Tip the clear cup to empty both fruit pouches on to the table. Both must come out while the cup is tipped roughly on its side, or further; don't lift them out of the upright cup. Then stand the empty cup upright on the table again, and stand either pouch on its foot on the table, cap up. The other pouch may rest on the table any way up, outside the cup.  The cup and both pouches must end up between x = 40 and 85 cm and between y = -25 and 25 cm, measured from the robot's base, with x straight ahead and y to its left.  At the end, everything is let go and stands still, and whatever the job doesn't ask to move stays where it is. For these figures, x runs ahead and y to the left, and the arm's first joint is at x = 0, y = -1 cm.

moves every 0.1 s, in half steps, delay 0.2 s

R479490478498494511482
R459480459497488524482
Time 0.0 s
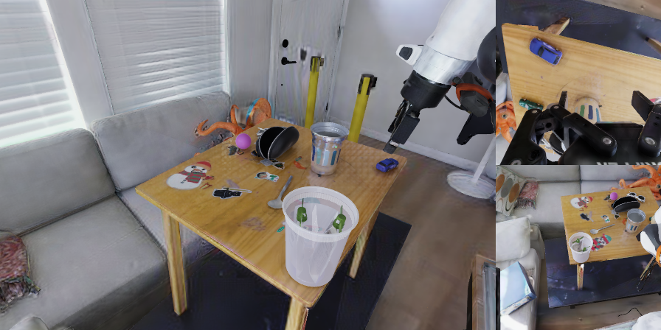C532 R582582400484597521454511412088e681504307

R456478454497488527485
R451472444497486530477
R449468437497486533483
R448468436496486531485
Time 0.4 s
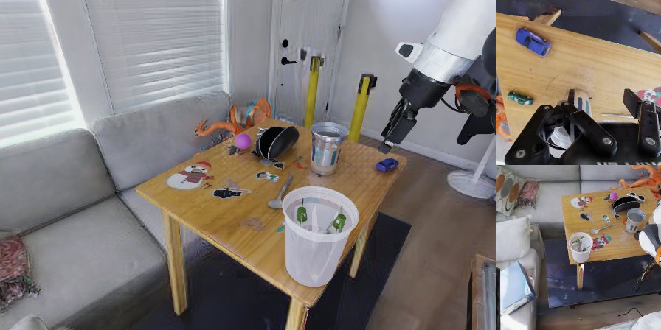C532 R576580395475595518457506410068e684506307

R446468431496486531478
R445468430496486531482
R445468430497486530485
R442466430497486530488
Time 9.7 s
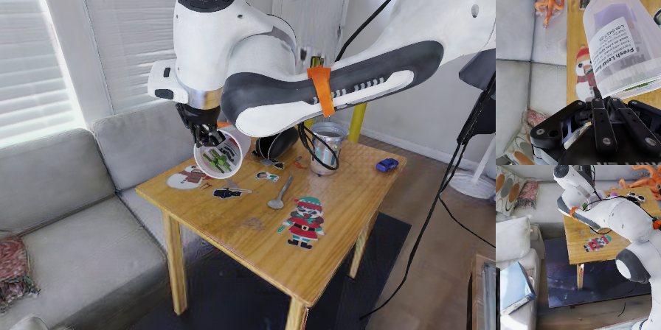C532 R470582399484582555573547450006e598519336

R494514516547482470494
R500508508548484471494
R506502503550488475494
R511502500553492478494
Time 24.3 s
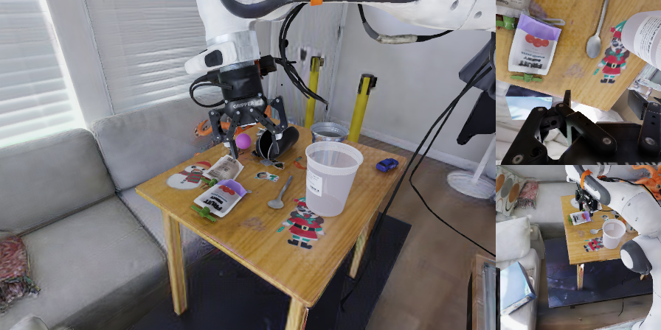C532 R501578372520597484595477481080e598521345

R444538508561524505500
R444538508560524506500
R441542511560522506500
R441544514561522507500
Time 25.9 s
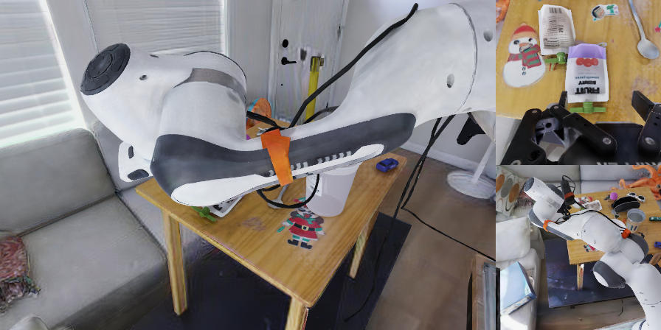C532 R481596373523583551585509448088e584534326

R482494508520504505500
R488490508514502505500
R492484506513502504500
R493482507510502504500
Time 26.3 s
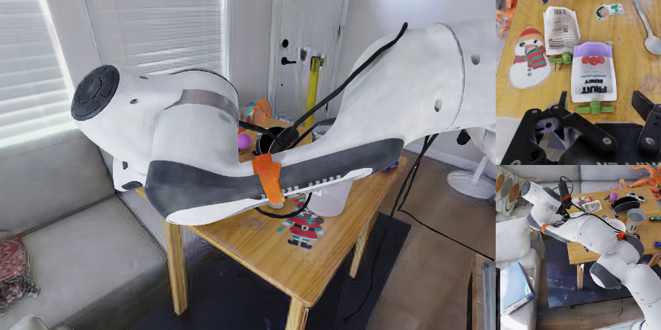C532 R479598373522580556584513447088e582537325

R495484506510502504500
R495486506510502504500
R496488504511502502500
R496488504510502501500
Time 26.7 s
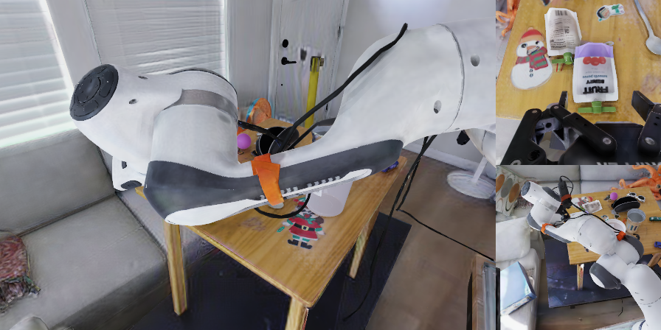C532 R478598374522580556584514447088e582538325

R496488504510502501500
R494488503510502504500
R493488505510500504500
R493488505510500504500
R493488505510500504500
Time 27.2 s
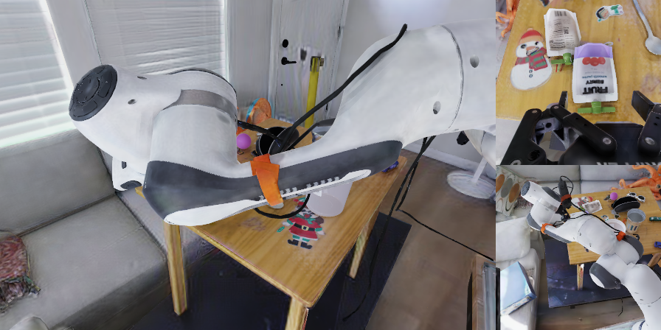C532 R478598374523580556583514446088e582538325

R493488505510500504500
R493488505510500504500
R494488503510500504500
R494490503509500502500
R496494502
R497498503
R497498503
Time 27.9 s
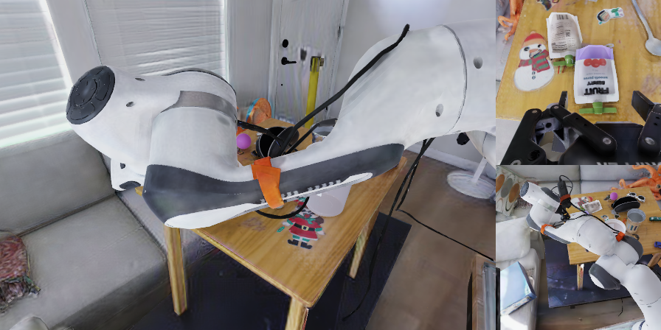C532 R478596374522578558583516447088e582538324

R497498503
R497498503
R497498503
R497498503
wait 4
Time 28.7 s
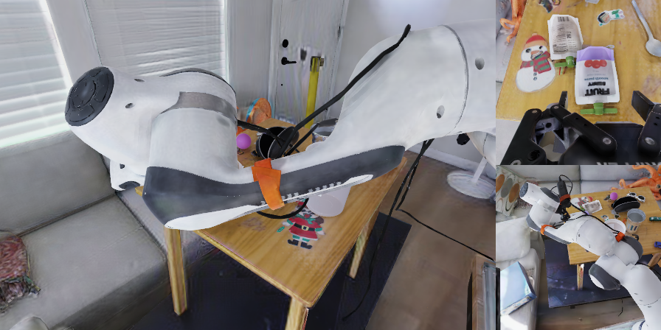C532 R478596374522577559583517447088e582538324

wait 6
R508520512495500493500
R516538523492500485500
R523554534489500479500
R527560539486500476500
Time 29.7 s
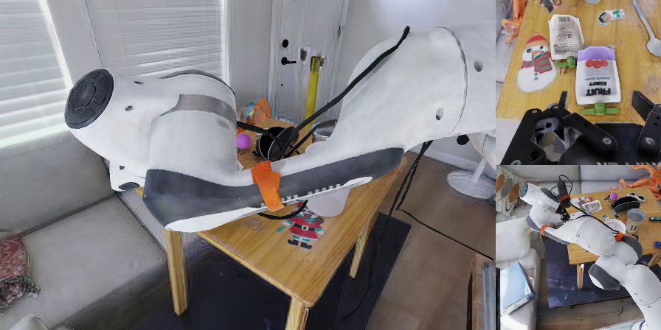C532 R478597375523577560583517447088e581539324

R524560533485500478500
R524554525485500478500
R520546516485500484500
R516542509487500488500
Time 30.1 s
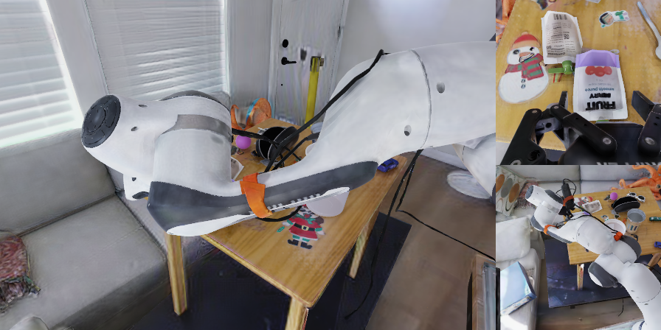C532 R482607382530576558584507446088e579544327

R511526500488500492500
R508514494488500495500
R504504490490500496500
R502500489490500496500
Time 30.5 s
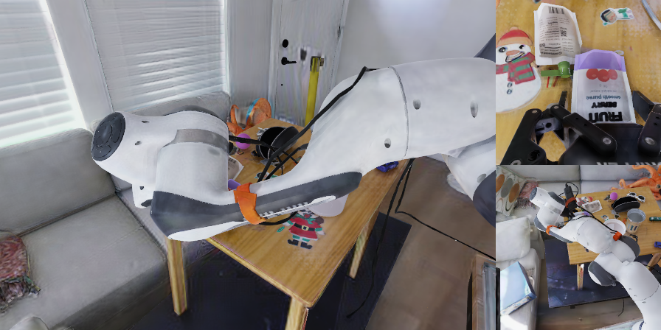C532 R483612385534575557584503446088e578547329

R502500489490500496460
R505502488490500496460
R505502488490500496460e500502506
R507506490490500496460
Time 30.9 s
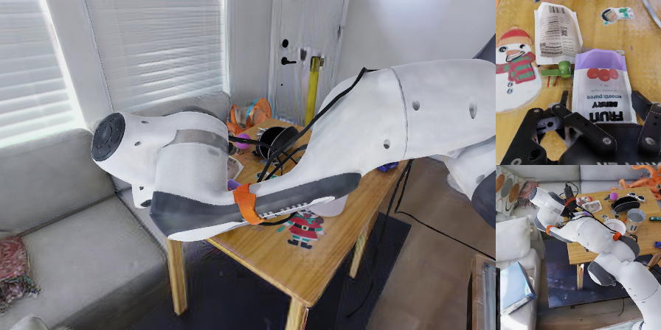C532 R483611385533575557584504446075e577547329

R507508490490500496460
R507510490490500496460
R507510490490500496460
R507510490490500496460
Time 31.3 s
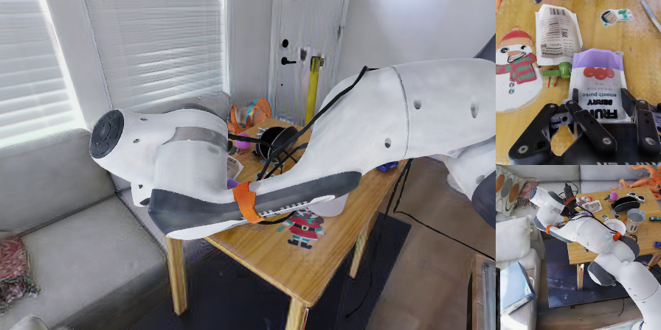C532 R483610385533575557584504446060e577547329

R507510490490500496490
R507510490490500496490
R507510490491500498490
R505510491494502497490
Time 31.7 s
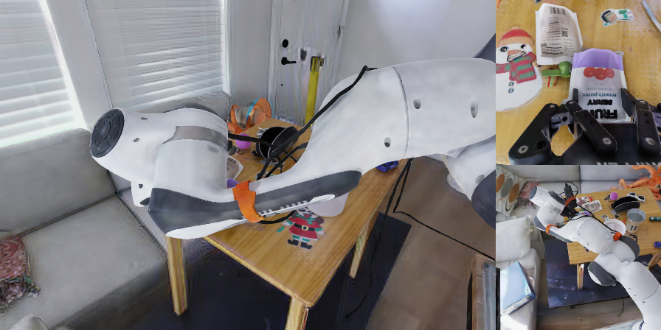C532 R483611384533576556584502447060e577547329

R507492490496504504490
R507476490498508509490
R510464490498516520490
R510452490500522530490
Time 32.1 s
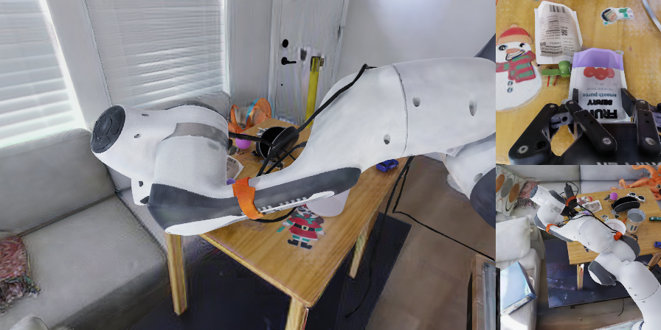C532 R483610384533577554584502446060e578546329

R512446492502528540490
R515446492502530545490
R522450491502532548490
R528454490502532548490
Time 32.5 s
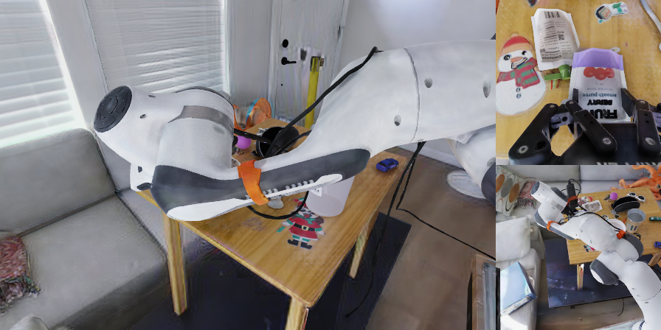C532 R481606383527582551576514437060e581540330

R534458490503534547490
R535460489505534548490
R536462487505534548490
R536462487505534548490
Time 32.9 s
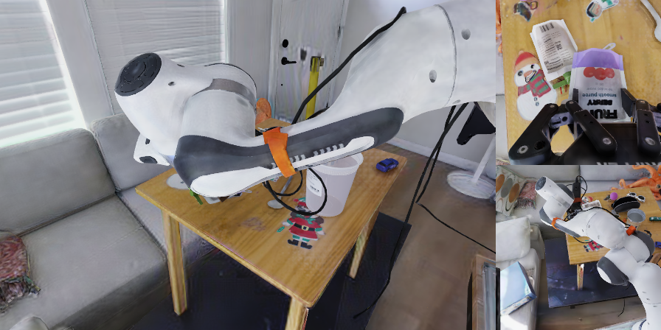C532 R481600383515586549560531426060e589528329

R538462489505532548490
R538462491505532548490
R539462493506532549490
R538462494506532549490
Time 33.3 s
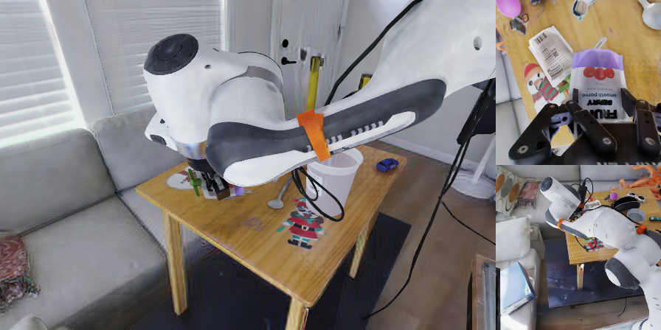C532 R482597381503588548538543418060e597519328

R539462493506532549490
R538464491506530549490
R537466493506530549490
R537468493506530549490
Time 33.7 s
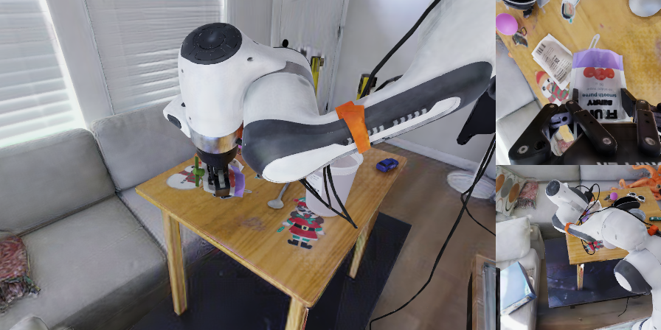C532 R484592381491586551513551415060e606512328

R535470492505530548490
R535470492505530548490
R534472490503530549490
R531474490503530549490
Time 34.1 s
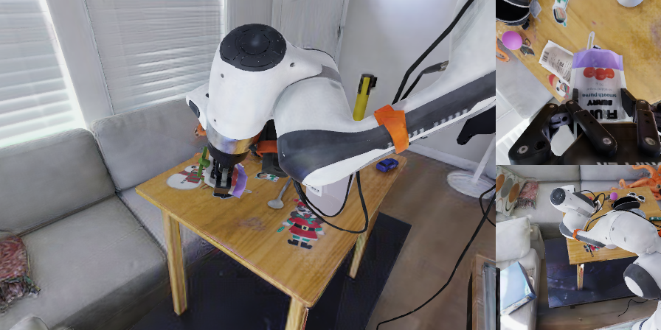C532 R485589380480581556487554417060e613507327

R531478490503528549490
R531480490503528549490
R529484489503528549490
R528484490502528551490
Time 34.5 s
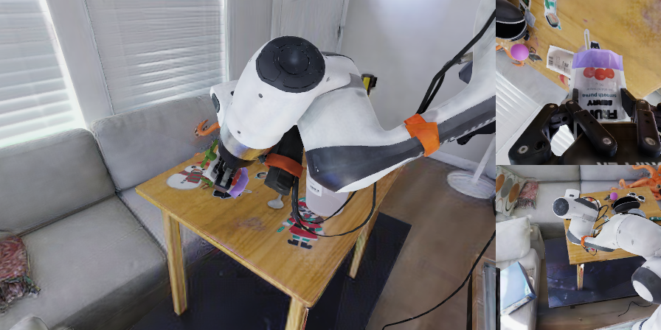C532 R487587380472574561465551422060e618505327

R526488489502528551490
R525490491502528551490
R525494491502528548490
R524496492502528548490
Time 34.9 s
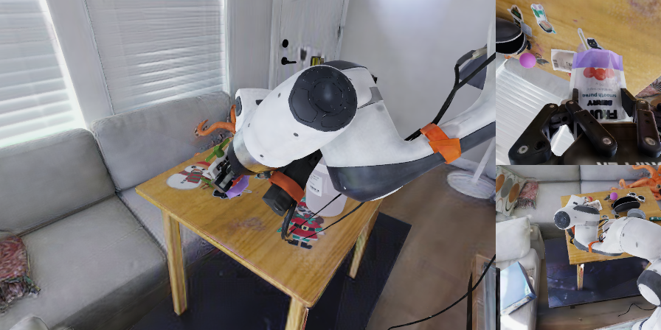C532 R489586379465564569439540432060e622503326

R524498495503528549490
R525498496505530548490
R524508498505530548490
R523514499505528542490
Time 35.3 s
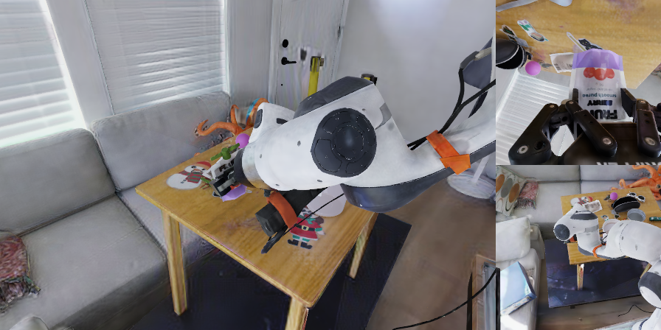C532 R490587378461555574422523442060e622503326

R517512499506520532490
R513514501505514524490
R509512502506508517490
R507510504506506514490
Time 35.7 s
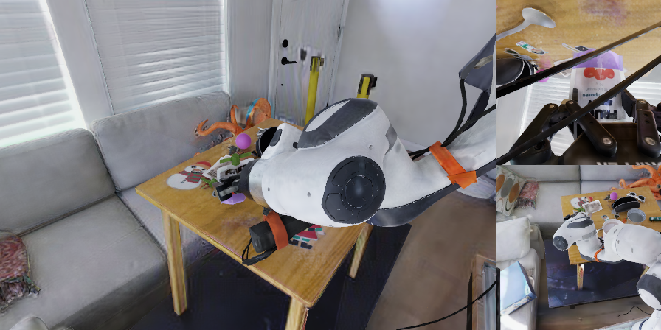C532 R492591377462548579412509452060e621503324

R507510504506506511490
R507510501506506511490
R507510501506504511490
R506504500506502508490
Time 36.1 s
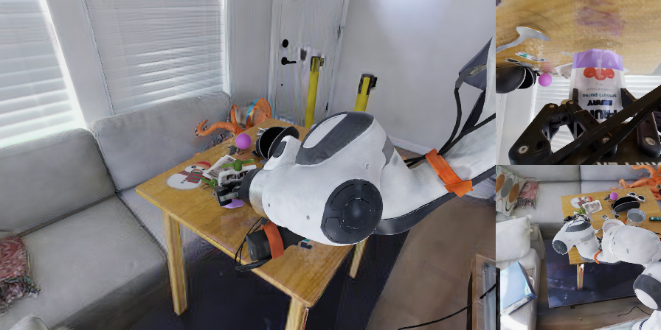C532 R492594377463546581410505456060e619504323

R507498501506502505490
R507492501504500504490
R506488503504500504490
R504488501506500503490
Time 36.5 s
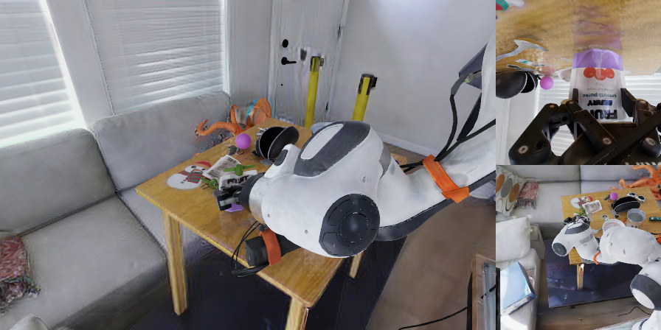C532 R493595377463545581410503457060e618505323

R504488501506500503490
R504488501506500503490
R504488501506498503490
R504490501506498503490
R504490501506498503490
R504490501
R506490500
R506490500
R507492501
R507492501
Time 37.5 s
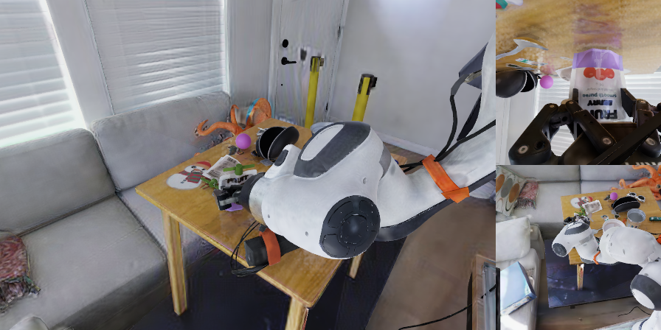C532 R492595377462544582410503457060e618505323

R507492501
R507492501
R507492501
R507494501
R507494501
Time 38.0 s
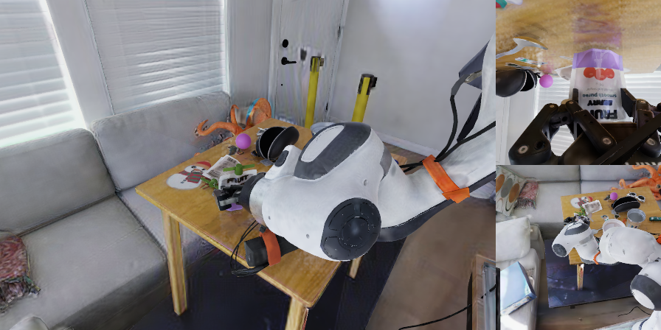C532 R492595377462543582410503457060e618505323

R507494501
R504494501
R503494500
R503496500
